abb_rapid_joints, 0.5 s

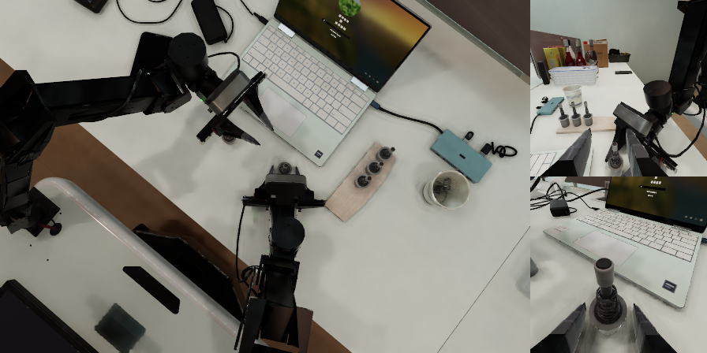R joints 28 122 40 64 -9 -4, 415 -69 17, 77 55 -33, 58 -81 0, 47. L joints -18 126 78 45 76 4, 422 -3 170, -6 -100 0, -100 6 -1, 34. Camera 294 -110 889, 10 7 -99, 62 -78 0
T_ROB_R: MoveAbsJ [27.7,122.0,39.7,64.1,-8.7,-3.5], vmax, fine, tool0;
T_ROB_R: g_MoveTo 46.7;
T_ROB_L: MoveAbsJ [-18.3,126.3,78.4,45.4,75.9,3.7], vmax, fine, tool0;
T_ROB_L: g_MoveTo 34.1;

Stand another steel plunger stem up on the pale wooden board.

T_ROB_R: MoveAbsJ [27.6,120.3,39.7,62.8,-8.8,-3.2], vmax, fine, tool0;
T_ROB_R: g_MoveTo 0.0;
T_ROB_L: g_MoveTo 34.6;
